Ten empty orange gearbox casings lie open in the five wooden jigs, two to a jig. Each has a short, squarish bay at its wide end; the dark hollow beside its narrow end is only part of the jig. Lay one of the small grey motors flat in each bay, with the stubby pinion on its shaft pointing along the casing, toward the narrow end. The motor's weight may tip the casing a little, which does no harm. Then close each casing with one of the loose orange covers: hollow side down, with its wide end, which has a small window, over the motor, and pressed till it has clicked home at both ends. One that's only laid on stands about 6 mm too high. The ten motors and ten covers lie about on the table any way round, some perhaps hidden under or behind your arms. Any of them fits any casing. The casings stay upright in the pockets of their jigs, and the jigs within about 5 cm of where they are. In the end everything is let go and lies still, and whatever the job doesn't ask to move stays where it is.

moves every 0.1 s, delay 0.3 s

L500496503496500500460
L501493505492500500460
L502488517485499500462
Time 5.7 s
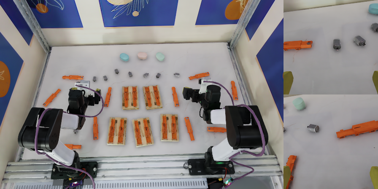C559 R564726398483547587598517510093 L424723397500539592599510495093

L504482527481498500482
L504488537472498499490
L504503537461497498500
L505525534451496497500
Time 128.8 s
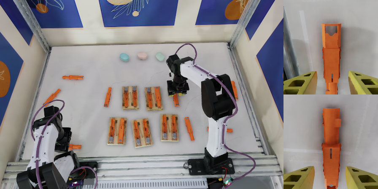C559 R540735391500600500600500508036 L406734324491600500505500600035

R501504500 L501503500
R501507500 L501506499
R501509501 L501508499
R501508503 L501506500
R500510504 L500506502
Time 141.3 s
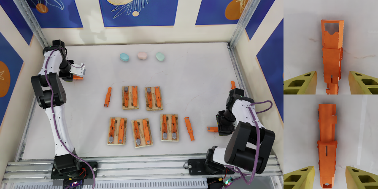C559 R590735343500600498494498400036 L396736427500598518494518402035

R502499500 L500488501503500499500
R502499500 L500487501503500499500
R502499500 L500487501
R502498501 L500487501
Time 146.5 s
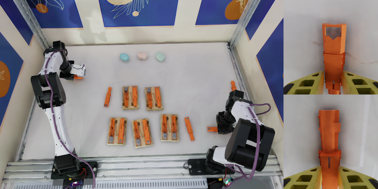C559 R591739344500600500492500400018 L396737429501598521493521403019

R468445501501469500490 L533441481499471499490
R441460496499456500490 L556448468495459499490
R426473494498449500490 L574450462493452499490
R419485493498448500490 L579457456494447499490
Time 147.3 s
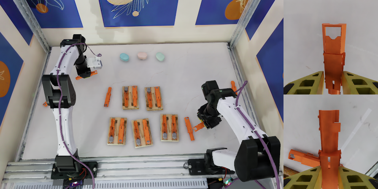C559 R561722345500600501561501421018 L427725419499600510541509409019

R423495512504454503490 L569472455500438498490
R436502513505460504490 L567473457501440497490
R446509512505465504490 L564475459502442496490
R465513510504477504490 L552482466503449495490
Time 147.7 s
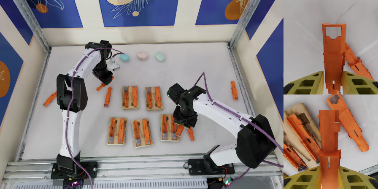C559 R536722344502600498593498465018 L452726406497600500581503441019

R477513510504486504490 L541489473503454495490
R484509510504493505490 L523494486505466496490
R489510507504496504490 L511495498507477496490
R492511503502497502490 L504493504508486496490
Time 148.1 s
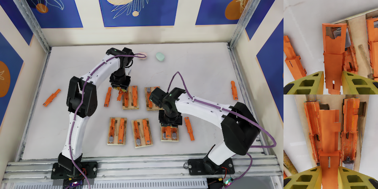C559 R525727345501600499600499491018 L471728393497600496598502482019

R493510502 L502490505508491496490
R493505503 L502492504507494497490
R494503502 L502493504506496497490
R494501501 L502493503505497498490
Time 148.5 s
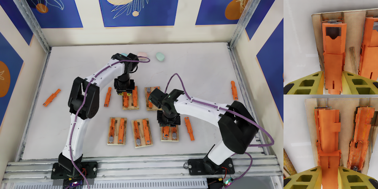C559 R524730346499600501600501494018 L473731392498600497600502499019

R495501501 L502491503505497498490
R495501501 L501490503505498498490
R495501501 L501490503504498498490
R496501500 L501489502504498498490
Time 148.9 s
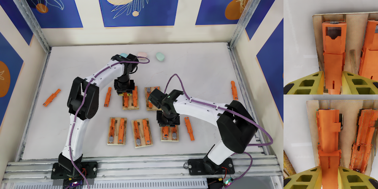C559 R524731347499600501600501494018 L474732392499600498600501501019

R497500500 L501489502504498498490
R498500500 L501490502504498498490
L501490503504498498490
L501490503503499499490
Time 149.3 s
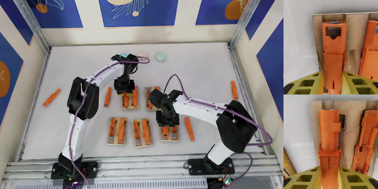C559 R523731347498600502600502495018 L474732392499600499600501501019

L501491503
L501493502
L501493502
L501494502
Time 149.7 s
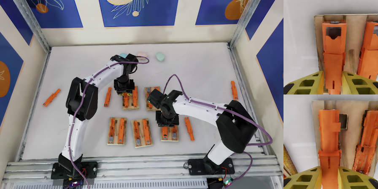C559 R522731347498600502600502495018 L474731392500600500600500503019

L500495502
L500496501
L501497501
L500498500
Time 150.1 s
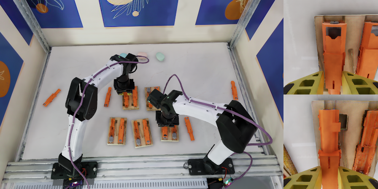C559 R522731347498600502600502495018 L474730392501600501600499503019

hold
L499500498
L499501498
L499501498
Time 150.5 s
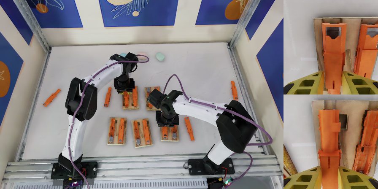C559 R522731347498600502600502495018 L474729393501600502600498503019

L499501498
L499501498
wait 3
R500501500 L500497500500500500490
R499503499499501499490 L501493501502500499490
R500505499 L501491500501500502490
R501507499498501498490 L501491500501500506490
R501507499498502498490 L500492499500500509490
R502509499497502497490 L497498497499499512490
R502509498497502497490 L493506495497498515490
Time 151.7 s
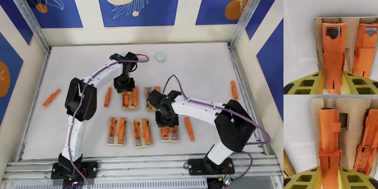C559 R522732347499600501600501496018 L475728393502600503600498503019

R503510498497501497490 L490513494495497517490
R503509497497501497490 L489523495495498515490
R503506497498501498490 L489529495494498512490
R503505497498502498490 L488531496495498510490
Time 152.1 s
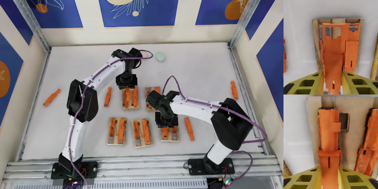C559 R523735346502600499600498496018 L477719393496600507600503502019

R503505497497502498490 L489531497495498508490
R503505497497502498490 L490533497495499508490
R503505497498502498490 L492533498495499507490
R503505497498502498490 L493531500496499507490
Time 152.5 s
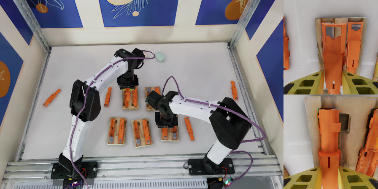C559 R523735346502600499600498496018 L477720392492599506600508503019

R503505497498502498490 L493530501497499506490
R503505497498502498490 L493529501497499506490
R503505497498502498490 L494529502497499506490
R503505497497502498490 L495526503498499506490
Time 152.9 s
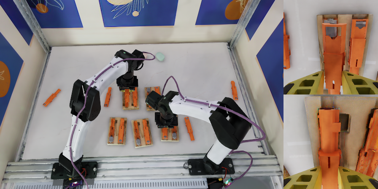C559 R523735346502600499600498496018 L476721392491599505600509502019

R503505497498502498490 L495526504498499505490
R503505497498502498490 L496523503498499505490
R503505497498502498490 L497516502499499503490
R503505497497502498490 L498507502
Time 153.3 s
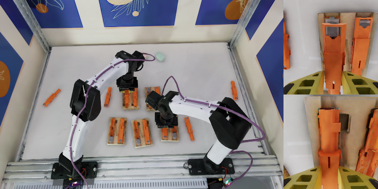C559 R523735346502600499600498496018 L475725391489599504599511502019

R503505497497502498490
R503505497497502498490 L500498501
R503505497498502498490 L500498500
R503505497498502498490 L500498499
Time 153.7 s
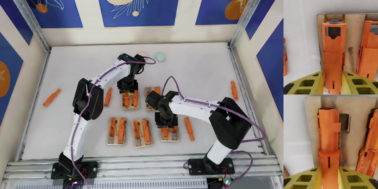C559 R523735346502600499600498496018 L475729392486599502599514503019

R503505497498502498490 L500498499
R503505497498502498490
R503505497497502498490
R503505497498502498490
R503505497498501498490
R503505498498502498490
R503505497498502498490 L500499499
R503505497498502498490 L499499500
R503505497497502498490 L499502499499500500490
R503505497498502498490 L499505499498500501490
R503505497498501498490 L499507499
R503505497497502498490 L499509498497500501490
R503505497498502498490 L498513498496500502490
R503505497498501498490 L498516497496500502490
R503505497498502498490 L498516497496500503490
R503505497498502498490 L498516497496500503490
R503505497498502498490 L498517497495500502490
R503505497498502498490 L498517497495500503490
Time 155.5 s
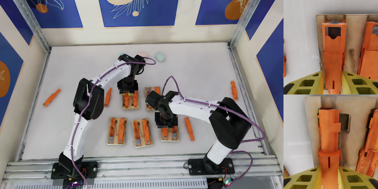C559 R523735346502600499600498496018 L474731392485599501599515503019

R503505497498502498490 L498515497496500502490
R503505497498502498490 L498515497496500502490
R503505497498502498490 L498515497496500502490
R503505497497502498490 L498515497496500502490
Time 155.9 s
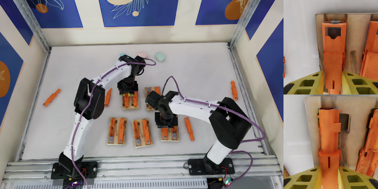C559 R523735346502600499600498496018 L474732392484599500599516503019

R503505497498501498490 L498515497496500502490
R503505497498501498490 L498515497496500502490
R503505497498502498490 L499513497496500502490
R503505497498502498490 L499508497497500501490
R503505497498502498490 L499508497
R503505497498501498490 L499508497
R503505497498502498490 L499508497
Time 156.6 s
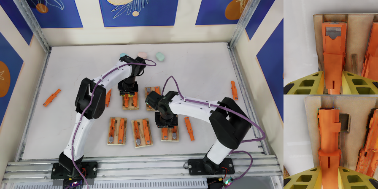C559 R523735346502600499600497496018 L474733392483599499598517503019

R503505497498502498490 L499508497
R503505497498502498490 L499508497
R503505497498502498490 L499508497
R503505497497502498490 L499508497
R503505497498501498490 L499508497
R503505497498501498490 L499508497
R501501499499501500519 L500503498499500500518
R500498500501500501519 L500498500500500500518
R499494501502500502515 L501494500501500499514
R497489502503500504500 L503491502502500497500
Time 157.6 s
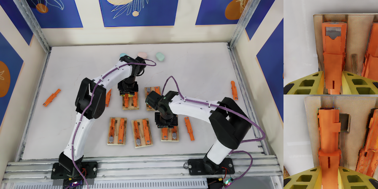C559 R523735346503600499600497496020 L474733392483599499598517503020

R498479502503500504500 L504478502502500497500
R498468502503500503500 L504464502503500496500
R507454502503498503500 L489454502502503493500
R517444502502496503500 L472448501501506491500
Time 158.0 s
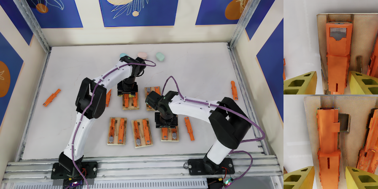C559 R523735346503600499600497496036 L473734391481598499598519503035

R544451500501493502500 L447455498500510488500
R568464498499491500500 L429458500502512485500
R579485494498489499500 L438475503505513485500
R579504488496486498500 L462493511508515483500
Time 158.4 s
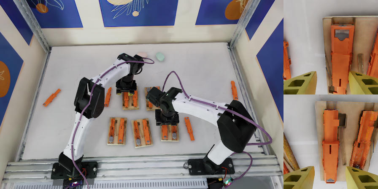C559 R525724348499600502600501499036 L467730392484599495599516500036

R556521487496484498500 L491503513510514486500
R534529492498484500500 L510504512510513488500
R513526498501487502500 L515495515512509490500
R502520506504491504500 L513490516512506491500
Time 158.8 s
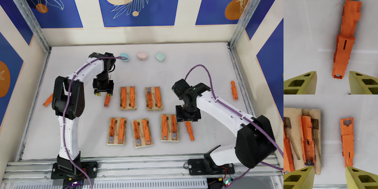C559 R550724347502600499600498502036 L444733389491599490600508495036

R498513510506496504500 L512490513510505492500
R497512509505498504500 L512491513509504492500
R498509506503500503500 L512491513509503493500
R498507505502500503500 L512491512509503493500
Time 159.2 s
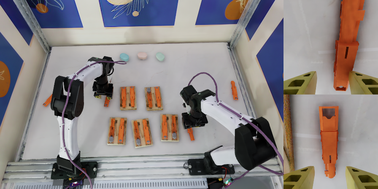C559 R554732345503600497599498514036 L445736389493599492599506490036

R499503505502500503500 L512491512509503493500
R499501504502501502500 L512491513509503493500
R499500503502501502500 L512491512508503493500
L512491512508503493500
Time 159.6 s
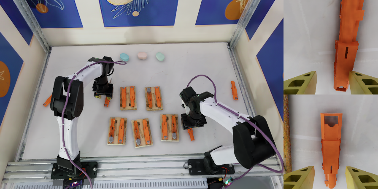C559 R553735346502600498599498515036 L445736389493600493599506489036

L512491512508503493500
L512491512508503493500
L512491512508503493500
L512491512508503493500
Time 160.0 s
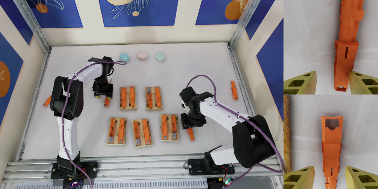C559 R553735346502600499599498516036 L445736389494600493599506489036

R500498501 L512491512508503493500
R499498500 L512491512508503493500
R499498500 L512491512508503493500
R499498500 L512491512508503493500
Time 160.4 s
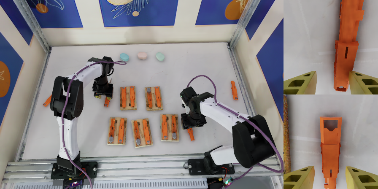C559 R553735347502600499599498515036 L445736389494600493599506489036

R499498500 L512491512508503493500
L512491512508503493500
L512491512508503493500
L512491512508503493500
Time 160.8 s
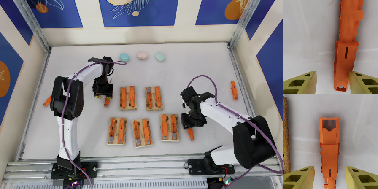C559 R554735347501600500599499514036 L445736389494600493599506489036

L512491512508503493500
R500505499 L515490515509503493500
R500509498 L518489517509502492500
R500511499 L521488520510502492500
R499511501 L524487522510502491500
R498507503 L524487522510503491500
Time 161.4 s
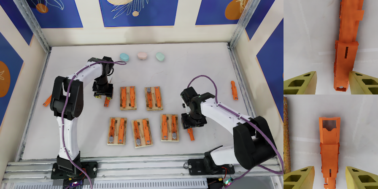C559 R554736346501600500599499514036 L445736389494600493599506489036

R498506503 L521490520509502492500
R499504502 L517493516508502493500
R499504500 L515494514507502494500
R500504499 L515497513506502494500
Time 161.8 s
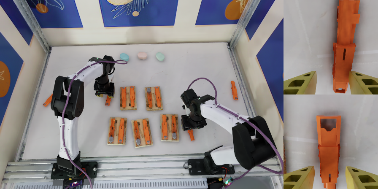C559 R554738346501600501599499514036 L447736392496600496599504489036

R500504499 L515499513506502494500
R500504499 L515500513506502494500
R500503499 L515500513506502494500
L515500513506502494500
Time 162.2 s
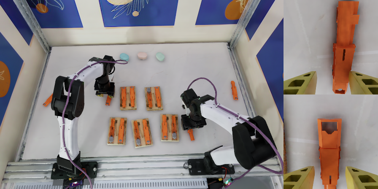C559 R554738347501600501599499514036 L448736392496600496599503489036

L515500513506502494500
L515500513506502494500
L515500513506502494500
L515500513506502494500
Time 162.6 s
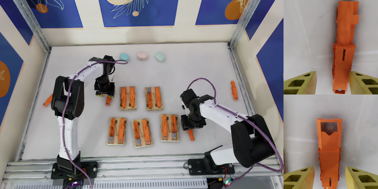C559 R554739346501600500599499515036 L448736392496600496599503489036

L515500513506502494500
L515500513506502494500
L515500513506502494500
L515500513506502494500
L515500513506502494500
L515500513506502494500
L515500513506502494500
L513493511506502494500
L511486509506502494500
L512485510506502494500
L513484511506502494500
L514484512507502494500
L514484512507502494500
L513484512507502494500
L513484512507502494500
L513484512507502494500
L513484512507502494500
L512485511506501495500
L509486509505501496500
L504488505504501498500
L501491502
L499492500
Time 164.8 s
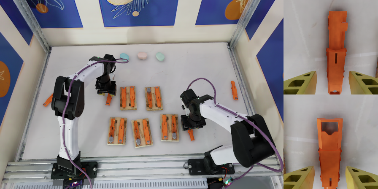C559 R554739346501600500599499515036 L451734395500600500599500488036

L499492500
L499493500
L499496500
hold
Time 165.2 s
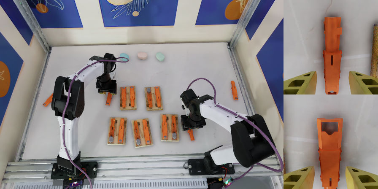C559 R554739346501600500599499515036 L451733395501600501599499488036

L499502498
L499502498
L499502498
L499502498
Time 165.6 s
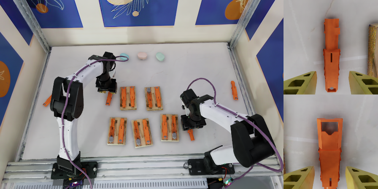C559 R554739346501600500599499515036 L451732395502600503599499487036

L499502499
L499502499
L499502498
L499502498
L499502498
L499505497
L499507496
L499510496
L499510498
L500509501
L501509503
L501507504
L501508504
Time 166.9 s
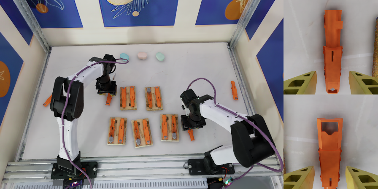C559 R554739346501600500599499515036 L451735393501600500599499487036

L501510503
L501510502
L500509501
L500507502
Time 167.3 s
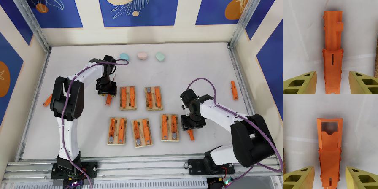C559 R554739346501600500599499515036 L451736394501600501599499487036

L500506501
L500505502
L500505501
L500505501
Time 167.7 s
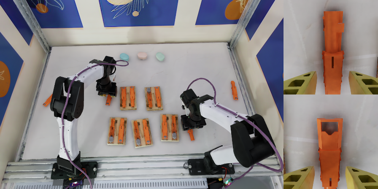C559 R554739346501600500599499515036 L451737394501600502599499487036

L500505500
L500504500
L500504499
L499504499
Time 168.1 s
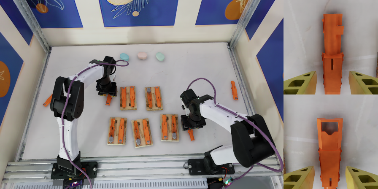C559 R554739346501600500599499515036 L451737394502600503599499487036

L499504499
L499504499
L499503499
L499503499
L500503499
L500502499
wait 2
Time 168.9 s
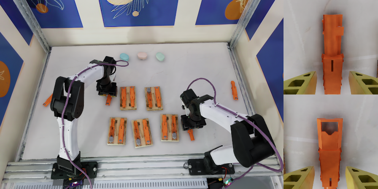C559 R554739346501600500599499515036 L451738394502600502599499487036

hold
R500500500500500500474 L500500500500500500474
R500500500500500500474 L500500500500500500474
R500500500500500500486 L500500500500500500485
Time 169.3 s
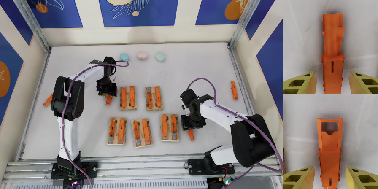C559 R554739346501600500599499515036 L451738394501600502599499487036

R500500500500500500493 L500500500500500500488
R500500500500500500493 L500500500500500500488
R500500500500500500493 L500500500500500500488
R500493500 L500493500
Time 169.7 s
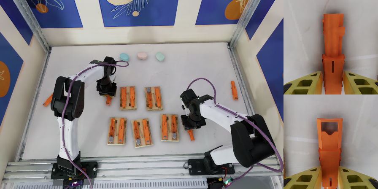C559 R554739346501600500599499515018 L451738394501600502599499487022

R500487500 L500486500
R500473500 L500472500
R499459501 L500457500500499500490
R487448514 L509445488500497499490
R478444521502501501490 L517439472500494499490
R462458532501503501490 L531447447499491500490
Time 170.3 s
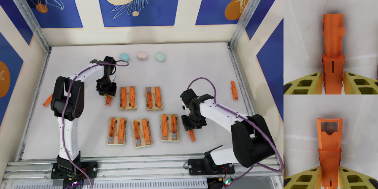C559 R554735346502600498599498515018 L451736395501600502599499487022

R450475538498504500490 L541453433501489499490
R442489544498505500490 L544467423500487499490
R439493549499506500490 L542479422499485500490
R437492552501506501490 L541485427500482500490
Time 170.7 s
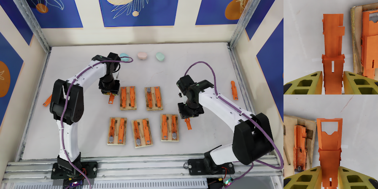C559 R544721357500600502599500515018 L461724385502600502599498489022

R436493552502506501490 L541486429501481499490
R441495547501506501490 L538487435502481499490
R446497541500506500490 L536489442503481498490
R457504531499505500490 L528499458504481497490
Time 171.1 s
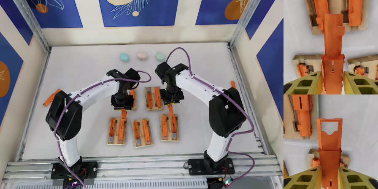C559 R523721376500600502599500512018 L477723358500600499600500495022

R466510522499504499490 L521509470504482497490
R481515507498503498490 L511511488504485496490
R489515500498502499490 L507510500505489496490
R494512496 L505507506505492496490
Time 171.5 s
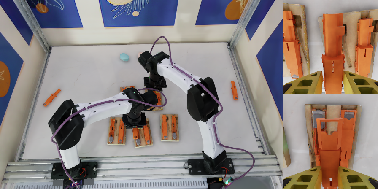C559 R508724391498600504600502508018 L488726339498600498600502505022

R494512497 L505505506505495496490
R493513498 L504503506504496497490
R492510500 L503502505504497498490
R491507501 L502500505503497498490
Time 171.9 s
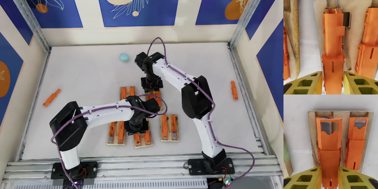C559 R508728391500600501600500507018 L489730338500600499599500512022

R491505501 L501499504503498499490
R491504501 L500497504503498500490
R492503501 L500497504502498500490
R493503500 L500497503502498500490
